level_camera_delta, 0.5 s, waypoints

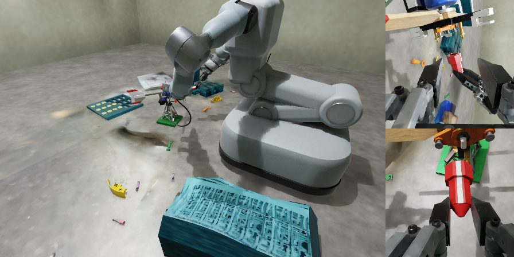R 29 495 1285, -56 83 -3, 6 7 100, 22. L -57 445 1152, 1 34 94, 7 -94 34, 38. Camera 770, 0 54 84, 100 -1 0

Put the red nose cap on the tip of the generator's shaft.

R484506508506500501478 L494502510500500500501
